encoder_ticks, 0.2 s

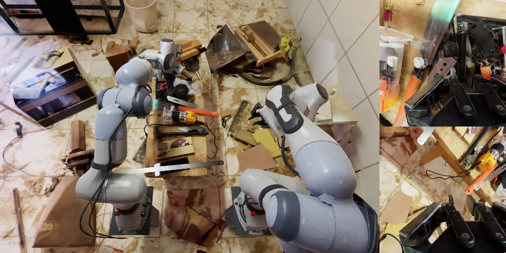R joints -15 -40 -1 -162 32 121 11, 338 -295 252, 17 44 -88, 65 62 44, 30. L joints -3 53 -15 -69 10 106 56, 665 140 51, -26 2 -96, 93 28 -25, 24. Camera -164 11 1118, 48 0 -88, 0 -100 0
1874,1587,2041,202,2415,3423,2172,30,2013,2655,1872,1265,2158,3253,2689,24

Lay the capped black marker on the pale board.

1874,1587,2041,202,2415,3423,2172,30,2012,2684,1870,1292,2152,3260,2691,24
